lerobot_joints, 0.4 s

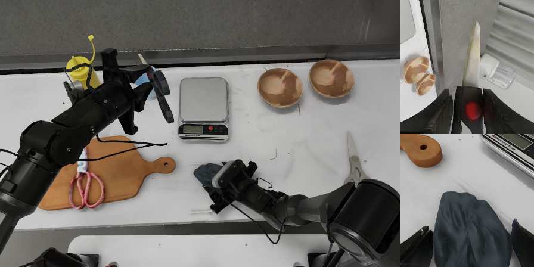R joints 48 100 -20 1 -38 0, 228 -38 19, 51 57 -64, 75 -66 0, 74. L joints -24 68 -64 -19 26 -92, 336 104 343, 77 -49 -42, 52 9 85, 27. Camera -3 -4 863, 39 1 -92, -1 -100 -1
{"right_j1.pos": 47.8, "right_j2.pos": 99.9, "right_j3.pos": -19.5, "right_j4.pos": 1.4, "right_j5.pos": -38.0, "right_j6.pos": -0.3, "right_grip.pos": 74, "left_j1.pos": -23.5, "left_j2.pos": 67.6, "left_j3.pos": -64.3, "left_j4.pos": -18.6, "left_j5.pos": 25.6, "left_j6.pos": -92.4, "left_grip.pos": 28}

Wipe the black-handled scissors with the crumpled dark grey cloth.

{"right_j1.pos": 47.8, "right_j2.pos": 99.9, "right_j3.pos": -19.3, "right_j4.pos": 1.0, "right_j5.pos": -38.2, "right_j6.pos": 0.0, "right_grip.pos": 40, "left_j1.pos": -23.5, "left_j2.pos": 67.6, "left_j3.pos": -64.3, "left_j4.pos": -18.6, "left_j5.pos": 25.6, "left_j6.pos": -92.4, "left_grip.pos": 0}
